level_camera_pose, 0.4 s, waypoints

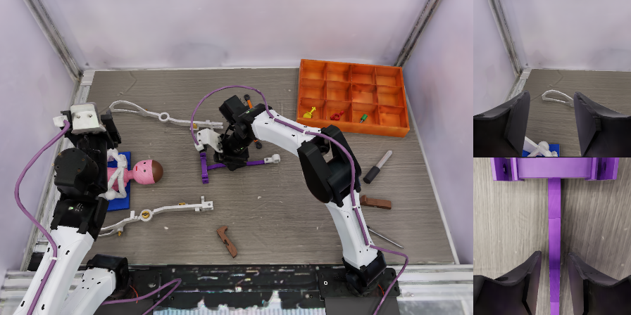R -35 939 511, -49 87 -6, -13 0 99, 30. L -326 638 475, -16 -12 98, 98 9 17, 47. Camera 962, -1 87 49, 100 2 0
R491735378451587494487500599030 L419659369484488598598509517047

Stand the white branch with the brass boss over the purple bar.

R493731378451587494487500599030 L424675371497515599595530499025
